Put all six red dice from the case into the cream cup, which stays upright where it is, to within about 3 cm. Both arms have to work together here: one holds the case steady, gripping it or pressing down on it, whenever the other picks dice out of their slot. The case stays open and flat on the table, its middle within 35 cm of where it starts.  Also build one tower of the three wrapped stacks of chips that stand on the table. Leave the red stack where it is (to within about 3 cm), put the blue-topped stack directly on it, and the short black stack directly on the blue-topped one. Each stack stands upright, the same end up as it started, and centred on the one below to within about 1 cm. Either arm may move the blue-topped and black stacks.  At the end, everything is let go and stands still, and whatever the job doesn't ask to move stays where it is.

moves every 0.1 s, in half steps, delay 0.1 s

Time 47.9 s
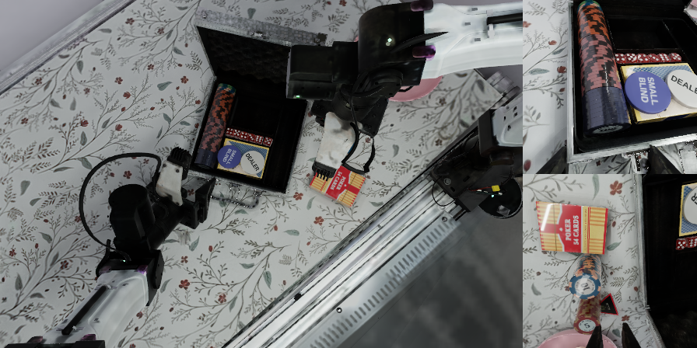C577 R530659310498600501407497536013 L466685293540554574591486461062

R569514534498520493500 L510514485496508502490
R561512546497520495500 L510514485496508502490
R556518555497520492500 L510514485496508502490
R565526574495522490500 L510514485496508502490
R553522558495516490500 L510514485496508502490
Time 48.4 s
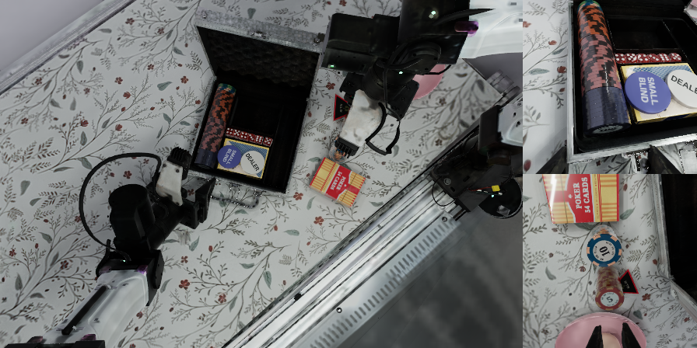C577 R541658319497600501413497549013 L466685293540554574591486461062

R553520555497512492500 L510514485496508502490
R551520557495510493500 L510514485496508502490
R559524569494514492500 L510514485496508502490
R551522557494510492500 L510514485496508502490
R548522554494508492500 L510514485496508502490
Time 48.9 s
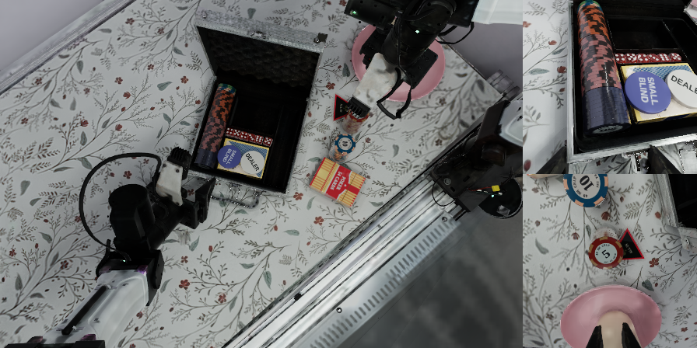C577 R550658333497600502421497561013 L466685293540554574591486461062

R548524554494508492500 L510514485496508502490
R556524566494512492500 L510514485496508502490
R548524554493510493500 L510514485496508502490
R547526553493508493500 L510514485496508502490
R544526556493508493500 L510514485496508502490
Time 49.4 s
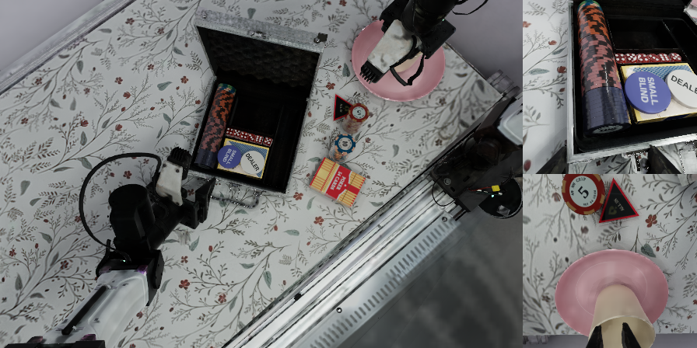C577 R558658346498600502428497569013 L466685293540554574591486461062

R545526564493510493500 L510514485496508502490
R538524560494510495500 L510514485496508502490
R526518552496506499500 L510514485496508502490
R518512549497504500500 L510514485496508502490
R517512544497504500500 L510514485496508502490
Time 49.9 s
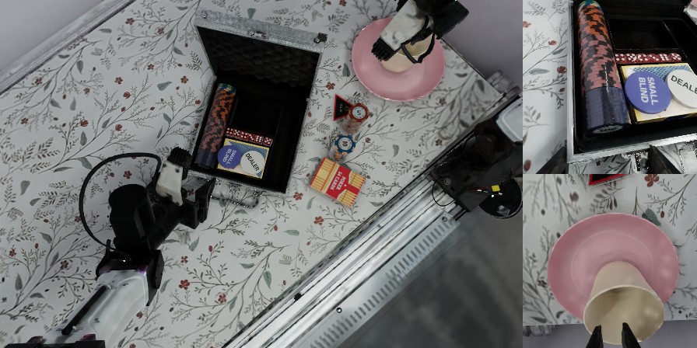C577 R566660355500600500435500576013 L466685293540554574591486461062

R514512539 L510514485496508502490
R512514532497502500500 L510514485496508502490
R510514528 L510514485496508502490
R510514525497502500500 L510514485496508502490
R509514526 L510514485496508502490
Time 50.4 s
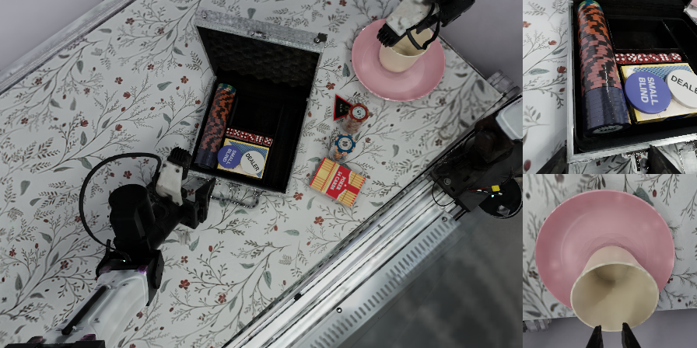C577 R569661360500600500437500578013 L466685293540554574591486461062

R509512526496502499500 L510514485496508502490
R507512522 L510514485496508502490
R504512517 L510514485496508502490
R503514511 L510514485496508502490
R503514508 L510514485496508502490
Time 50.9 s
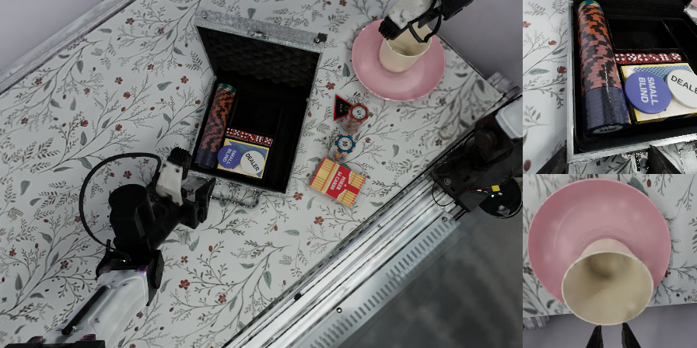C577 R570660363500600501439499579013 L466685293540554574591486461062

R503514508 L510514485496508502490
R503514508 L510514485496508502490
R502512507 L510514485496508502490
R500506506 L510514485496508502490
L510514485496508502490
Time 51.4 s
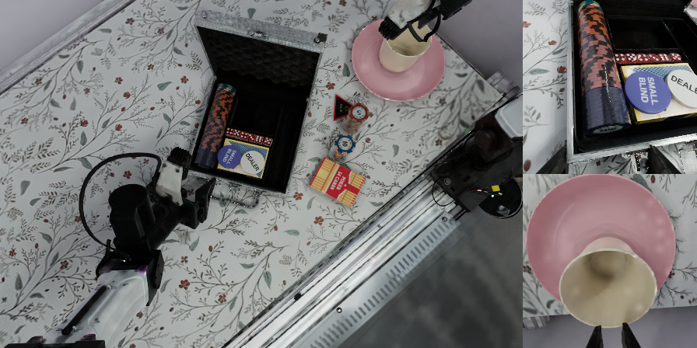C577 R570662364501600498438502579013 L466685293540554574591486461062

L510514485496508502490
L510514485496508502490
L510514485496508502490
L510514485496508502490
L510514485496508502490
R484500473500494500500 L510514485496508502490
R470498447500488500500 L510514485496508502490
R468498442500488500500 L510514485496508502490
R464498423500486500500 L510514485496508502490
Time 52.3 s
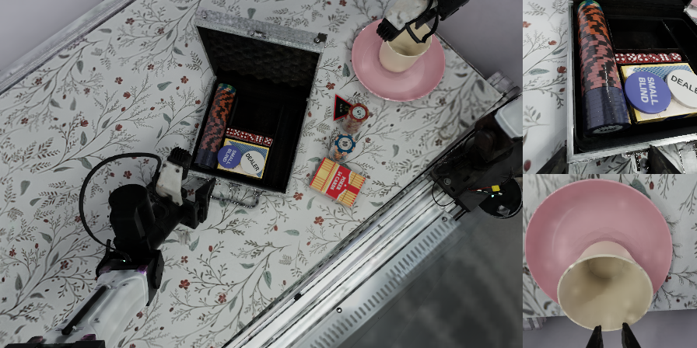C577 R567662362500600499435501576013 L466685293540554574591486461062

R470502417499488499500 L510514485496508502490
R466506406497486497500 L510514485496508502490
R479506425497490497500 L510514485496508502490
R483506426496492496500 L510514485496508502490
R483508423497492495500 L510514485496508502490
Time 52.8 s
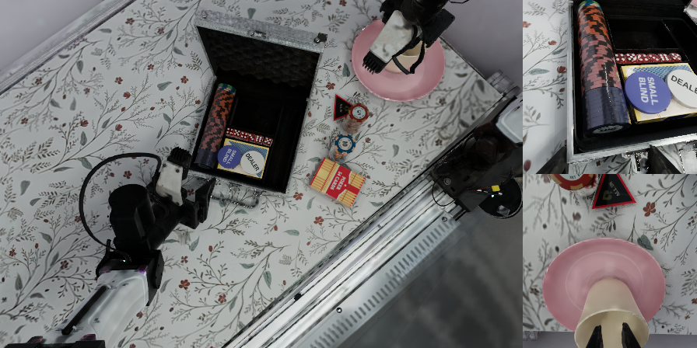C577 R558660350498600501425498567013 L466685293540554574591486461062

R475508408495488493500 L510514485496508502490
R486508423495490493500 L510514485496508502490
R490506427495494493500 L510514485496508502490
R490506424497494495500 L510514485496508502490
R481506410498488493500 L510514485496508502490
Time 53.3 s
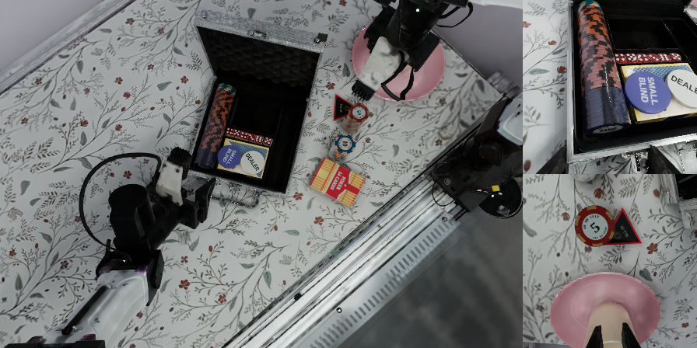C577 R551660338498600500419498559013 L466685293540554574591486461062

R489506426498490493500 L510514485496508502490
R489506431498494493500 L510514485496508502490
R486504431498494493500 L510514485496508502490
R475504419498490493500 L510514485496508502490
R481502437500492494500 L510514485496508502490
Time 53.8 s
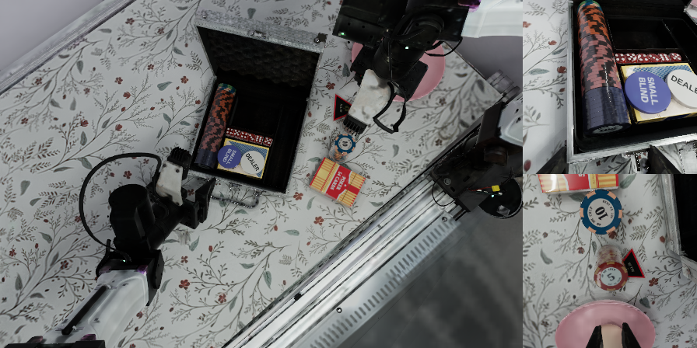C577 R544660324498600500413499549013 L466685293540554574591486461062

R470502447500494494500 L510514485496508502490
R459502450501492496500 L510514485496508502490
R443504441500486497500 L510514485496508502490
R430510449501484499500 L510514485496508502490
R423514466501486499500 L510514485496508502490
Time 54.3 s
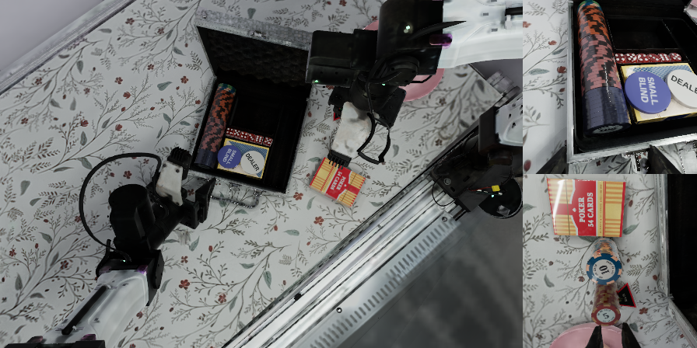C577 R535661313500600499408501539013 L466685293540554574591486461062

R412514481501488501500 L510514485496508502490
R410518492501488501500 L510514485496508502490
R412520499501486501500 L510514485496508502490
R412520505501484501500 L510514485496508502490
R441514503501486501500 L510514485496508502490
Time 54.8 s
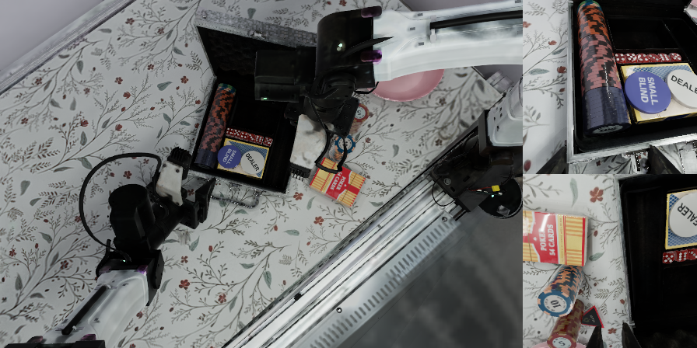C577 R518664311500600499406501533013 L466685293540554574591486461062

R442516505503486500500 L510514485496508502490
R441520506501486499500 L510514485496508502490
R425522509501486499500 L510514485496508502490
R440544511501488490500 L510514485496508502490
R464554511501490484500 L510514485496508502490
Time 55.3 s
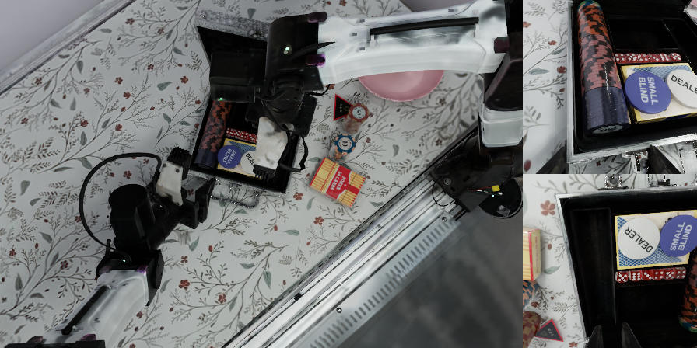C577 R502668312498600499403498525013 L466685293540554574591486461062

R481552510499494483500 L510514485496508502490
R493540507498496485500 L510514485496508502490
R502530504498498487500 L510514485496508502490
R506526502499498489500 L510514485496508502490
R508526500498498490500 L510514485496508502490
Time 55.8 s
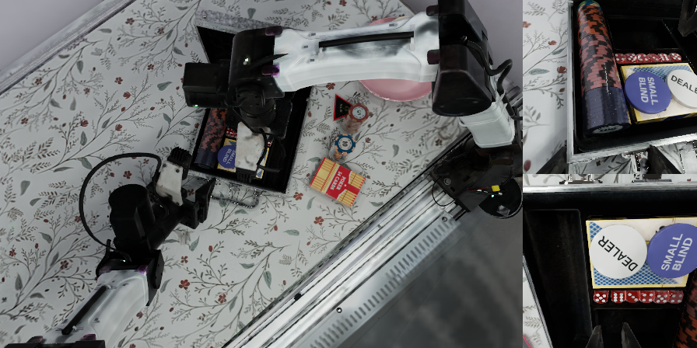C577 R496677313504600498403504522013 L466685293540554574591486461062

R508522500500498492500 L510514485496508502490
R510520498498500493500 L510514485496508502490
R508520500 L510514485496508502490
R508522500 L510514485496508502490
R508528500 L510514485496508502490
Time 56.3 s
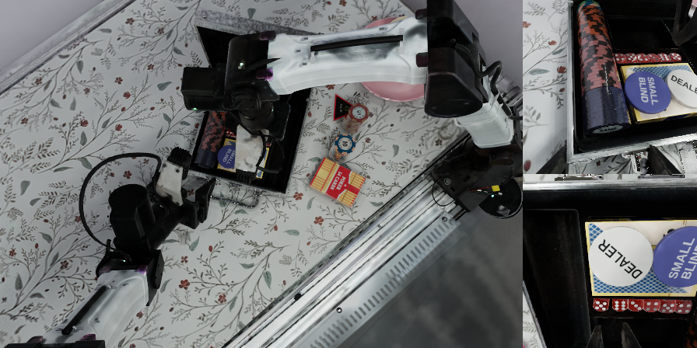C577 R496679313506600498403506522013 L466685293540554574591486461062

R511530499 L510514485496508502490
R514530499501500493500 L510514485496508502490
R517526499500500492500 L510514485496508502490
R517524499500500492500 L510514485496508502490
R518522498500500492500 L510514485496508502490
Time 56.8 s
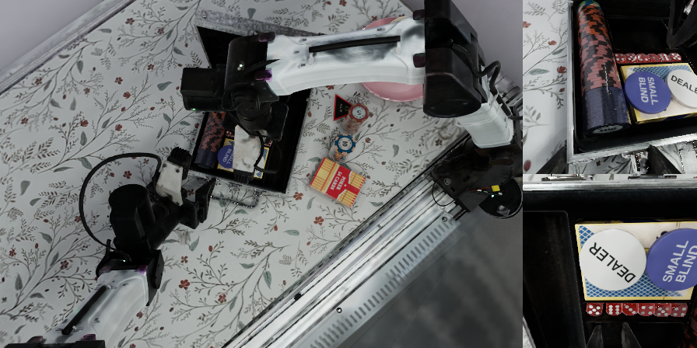C577 R495680314504600498403505522013 L466685293540554574591486461062

R518520498500500492500 L510514485496508502490
R517518499501500493500 L510514485496508502490
R511512499 L510514485496508502490
R506504500 L510514485496508502490
L510514485496508502490
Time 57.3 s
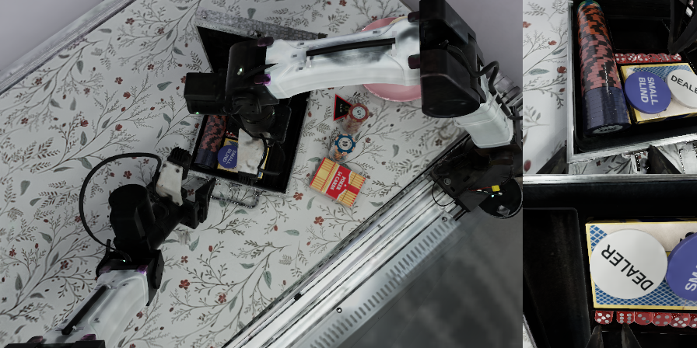C577 R497683313508600498403508522013 L466685293540554574591486461062

L510514485496508502490
L510514485496508502490
L510514485496508502490
L510514485496508502490
R507498498502500504506 L510514485496508502490
R514496496503500508506 L510514485496508502490
R518494495503500511505 L510514485496508502490
R504474498504500517500 L510514485496508502490
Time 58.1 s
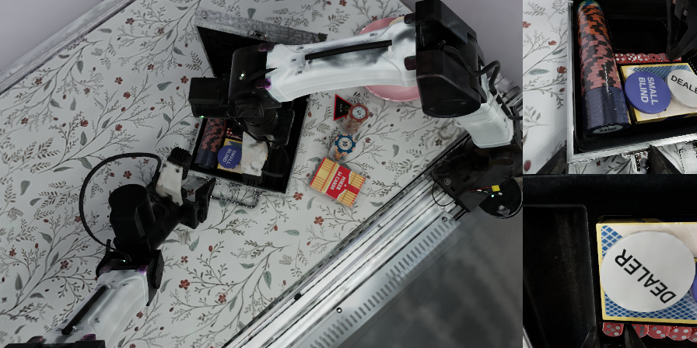C577 R499686313509600498403510522018 L466685293540554574591486461062

R503474500504502517500 L510514485496508502490
R499472499505502518500 L510514485496508502490
R503472497504502520500 L510514485496508502490
R504470496505502518500 L510514485496508502490
R497470497505502515500 L510514485496508502490
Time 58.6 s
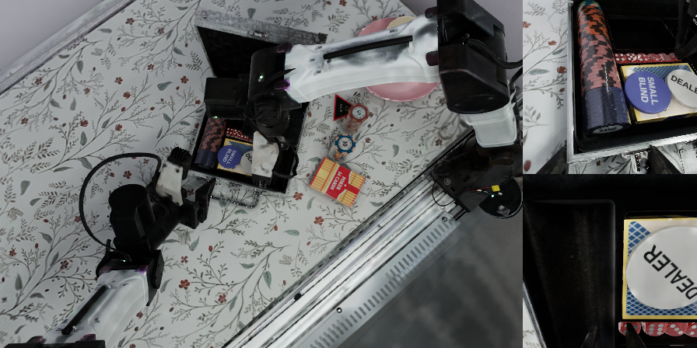C577 R503686313504600498403505522019 L466685293540554574591486461062

R491472498505502512500 L510514485496508502490
R487474499503502511500 L510514485496508502490
R489474498502500510500 L510514485496508502490
R491474498502500510500 L510514485496508502490
R493474496502500510500 L510514485496508502490
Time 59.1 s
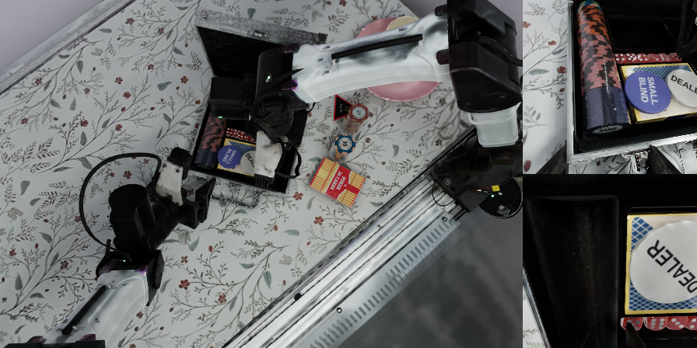C577 R503686313502600499403502522019 L466685293540554574591486461062

R493476496503500508500 L510514485496508502490
R494482498502500507500 L510514485496508502490
R497492497 L510514485496508502490
L510514485496508502490
R501504501 L510514485496508502490
